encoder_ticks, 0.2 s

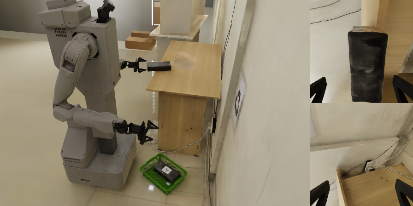R joints 26 -4 -15 117 -102 -32 -27, 452 -278 738, 85 32 -41, -38 -14 -91, 88. L joints -43 1 51 -102 -68 -40 -17, 195 628 756, 98 18 -5, -5 -1 -100, 89. Torso joints -389. Base. Head 25 40. Camera 656 -1341 1707, -15 81 -56, 98 18 0
2348,2002,1873,3383,892,1679,1743,88,1558,2062,2633,892,1271,1597,1852,89,-389,0,0,2048,2336,2500

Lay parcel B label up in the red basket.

2348,2002,1873,3383,892,1679,1743,90,1566,2082,2597,901,1274,1626,1858,90,-389,0,0,2048,2336,2500
